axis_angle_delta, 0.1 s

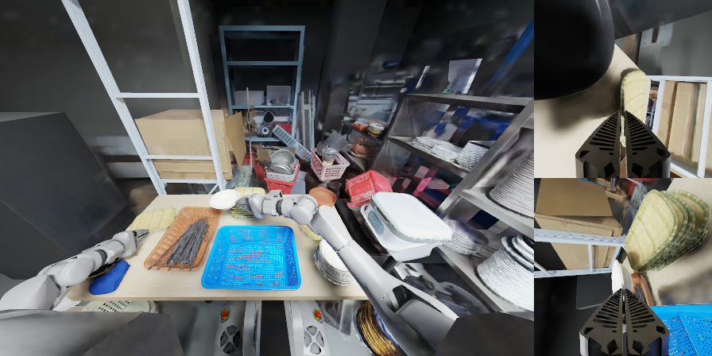R 410 162 200, 49 78 -38, -21 -32 -92, 2. L 371 645 29, 83 11 -55, 53 16 83, 7. Base. Camera -114 24 683, 84 0 -55, 0 -100 0

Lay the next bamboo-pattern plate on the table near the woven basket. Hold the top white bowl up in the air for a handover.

right position: 0.2 0.0 0.1; gripper: 0.0
left position: 0.1 -0.2 0.1; rotation: 0.35 0.58 -0.73 0.4; gripper: 2.0
base: 0.0 0.0 0.0
